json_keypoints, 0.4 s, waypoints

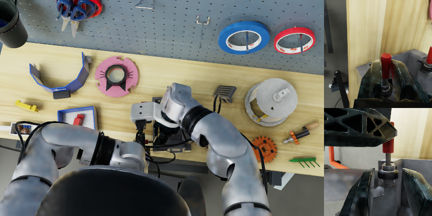R 195 6 62, -51 26 -82, 86 12 -50, 32. L 181 49 62, 50 5 -87, 86 12 50, 11. Camera 105 -19 811, 23 3 -97, 14 -99 0
{"right": {"points": [256.8, -25.2, 160.2, 173.0, 2.5, 74.8, 217.6, 8.7, 48.9]}, "left": {"points": [121.9, 43.1, 166.1, 194.9, 50.6, 69.8, 168.1, 46.8, 54.3]}}

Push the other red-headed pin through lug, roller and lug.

{"right": {"points": [271.2, -39.4, 214.1, 194.5, -6.4, 124.1, 240.6, 0.9, 102.3]}, "left": {"points": [121.0, 41.9, 165.7, 190.0, 49.5, 67.3, 172.9, 47.0, 57.2]}}
